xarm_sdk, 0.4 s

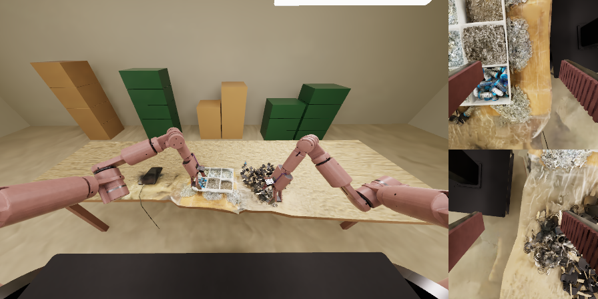R 423 -223 138, -4 26 -96, 99 12 -1, 81. L 507 121 143, -3 -27 -96, -99 13 -1, 81. Base. Camera 56 -5 734, 79 0 -61, 0 -100 0
right.set_servo_cartesian([423.1, -223.3, 138.2, -179.6, -15.3, 96.7])
right.set_gripper_position(845)
left.set_servo_cartesian([507.4, 121.1, 142.5, -179.5, -15.5, -97.8])
left.set_gripper_position(841)
base.move(0.0, 0.0, 0.0)

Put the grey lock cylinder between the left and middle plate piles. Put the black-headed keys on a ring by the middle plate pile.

right.set_servo_cartesian([423.0, -223.2, 138.2, -179.5, -15.4, 96.7])
left.set_servo_cartesian([507.5, 121.1, 142.6, -179.5, -15.6, -97.8])
base.move(20.0, 1.7, 0.0)
